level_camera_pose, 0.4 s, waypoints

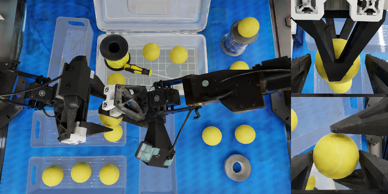R -73 498 65, -76 64 -9, -65 -75 15, 53. L -79 494 65, 75 65 -15, -2 -20 -98, 62. Camera 678, 0 98 20, 100 0 0
R482625266424564491435425515053 L480624266575565485498480402062

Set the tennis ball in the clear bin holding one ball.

R482625266424564491435425515047 L480624266575564486498480402047
